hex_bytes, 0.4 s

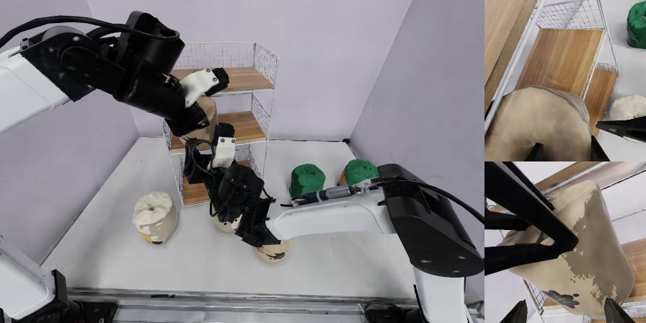R -96 283 384, -42 -21 88, 80 36 47, 64. L -93 220 406, 37 65 67, 54 44 -72, 34. Camera 590, 1 66 76, 100 -2 0

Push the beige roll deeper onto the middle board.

7F98057FE8097FD7EB52082780C76580D8017F481C
